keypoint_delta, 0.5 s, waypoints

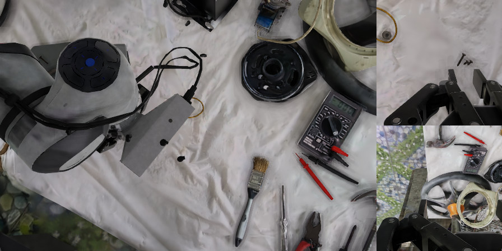R 299 500 -47, 20 90 40, -89 0 45, 88. L -115 846 168, 0 100 -1, -62 -1 -78, 29. Camera 886, 0 98 20, 100 0 0

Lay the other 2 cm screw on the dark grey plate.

L500491493504500506498499500
